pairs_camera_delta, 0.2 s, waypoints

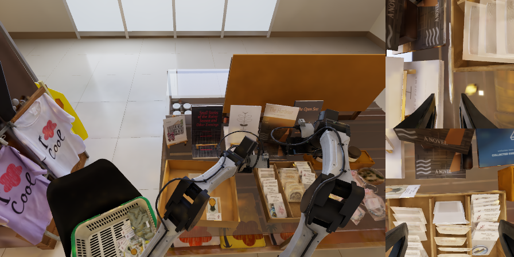R 442 94 865, -4 35 94, 100 2 3, 93. L 259 148 944, 49 13 86, 0 99 -16, 28. Camera 876, 2 -67 -74

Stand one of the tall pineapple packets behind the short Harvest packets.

R: position x=-1 y=-1 z=+0 rotation rx=+0.4 ry=-0.5 rz=-0.2 grip=+1 | L: position x=+10 y=+7 z=+27 rotation rx=-0.3 ry=-0.2 rz=+0.2 grip=+1
